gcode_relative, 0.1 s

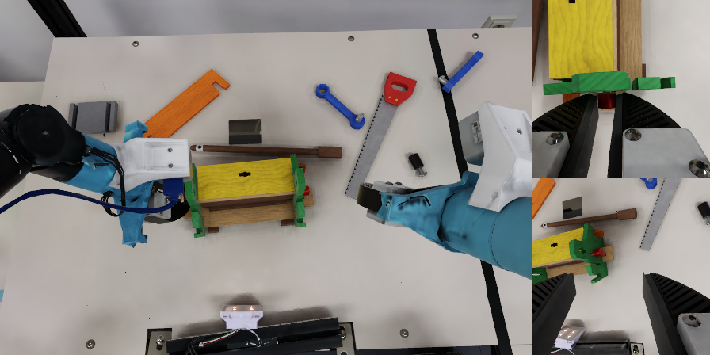R 224 -186 209, 47 27 -84, -6 -94 -33, 60. L 273 93 77, 3 -42 -91, -100 -7 0, 16. Camera 105 -31 619, 34 -1 -94, -3 -100 0

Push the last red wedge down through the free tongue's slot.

T1 G91 G1 X0.0 Y0.0 Z0.0 A0.0 B0.0 C0.0 S60.2
T2 G91 G1 X-0.1 Y0.0 Z-3.0 A0.0 B0.0 C0.0 S0.0
